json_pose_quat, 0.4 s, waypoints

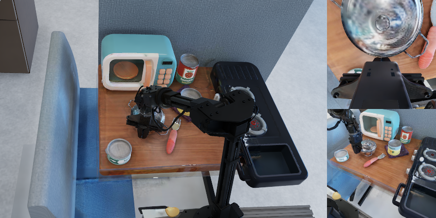R 285 130 39, 0 0 -100, -26 -96 0, 0. Camera -210 242 743, 63 -19 -76, -10 -98 17
{"arm": {"position": [0.285, 0.130, 0.039], "rotation": [0.002, 0.991, -0.133, 0.002], "gripper": 0.000}}

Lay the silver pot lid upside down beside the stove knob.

{"arm": {"position": [0.307, 0.122, 0.039], "rotation": [0.001, 0.989, -0.146, -0.002]}}
